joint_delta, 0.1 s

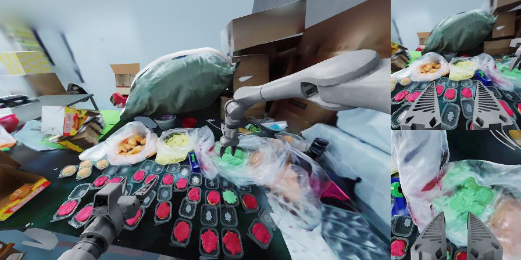R joints 59 -24 -135 -72 161 -50 -40, 578 -183 123, 11 -8 -99, 14 -99 9, 70. L joints 127 -3 -9 -162 -5 16 -6, 348 259 214, 93 -1 -35, -1 -100 -2, 119. Base. Camera 48 26 657, 84 -1 -54, -1 -100 0

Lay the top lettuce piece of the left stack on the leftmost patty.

R460516546577465454497502 L500500500500500500500499 B500500500
